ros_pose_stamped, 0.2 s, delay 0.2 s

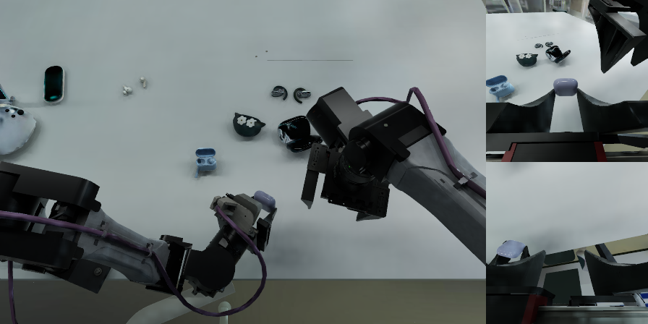R 251 -83 117, 16 -1 -99, 8 -100 2, 86. L 219 45 82, 97 -24 -9, -23 -97 9, 45. Camera 4 2 706, 42 16 -89, 35 -94 -1
right_pose: {position: {x: 0.2505, y: -0.0833, z: 0.1173}, orientation: {x: 0.996, y: 0.041, z: 0.079, w: 0.006}}
right_gripper: {position: 0.0859}
left_pose: {position: {x: 0.2192, y: 0.0445, z: 0.0819}, orientation: {x: 0.735, y: -0.058, z: 0.667, w: 0.111}}
left_gripper: {position: 0.0453}

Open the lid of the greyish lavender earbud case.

right_pose: {position: {x: 0.2389, y: -0.0257, z: 0.1051}, orientation: {x: 0.996, y: -0.085, z: 0.033, w: 0.003}}
right_gripper: {position: 0.0870}
left_pose: {position: {x: 0.2080, y: 0.0212, z: 0.0254}, orientation: {x: 0.724, y: -0.123, z: 0.671, w: 0.097}}
left_gripper: {position: 0.0286}
